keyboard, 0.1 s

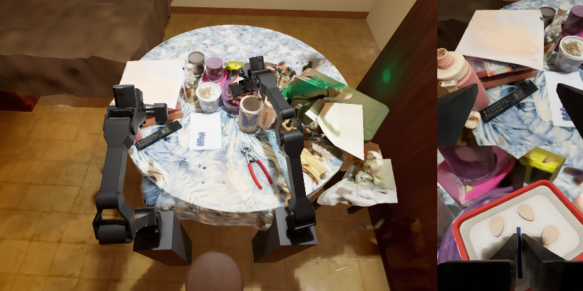R 114 828 821, -30 72 62, 90 0 44, 4. L -264 658 539, -5 63 78, 100 1 6, 86. Camera 940, 0 86 51, 100 0 0

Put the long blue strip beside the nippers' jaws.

R> x4
